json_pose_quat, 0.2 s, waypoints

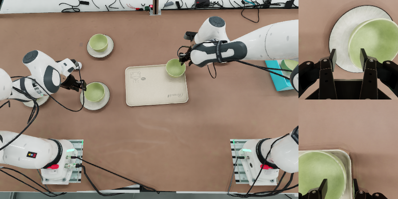R 503 -175 95, 3 20 -98, -1 -98 -20, 45. L 343 431 103, 0 -19 -98, -1 -98 19, 45. Camera -39 22 1038, 32 2 -95, 0 -100 -2
{"right": {"position": [0.503, -0.175, 0.095], "rotation": [0.098, -0.995, 0.004, -0.013], "gripper": 0.045}, "left": {"position": [0.343, 0.431, 0.103], "rotation": [0.097, 0.995, -0.007, 0.000], "gripper": 0.045}}

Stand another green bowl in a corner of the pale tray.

{"right": {"position": [0.495, -0.188, 0.133], "rotation": [0.096, -0.995, 0.017, -0.004]}, "left": {"position": [0.343, 0.429, 0.097], "rotation": [0.097, 0.995, -0.007, -0.001]}}
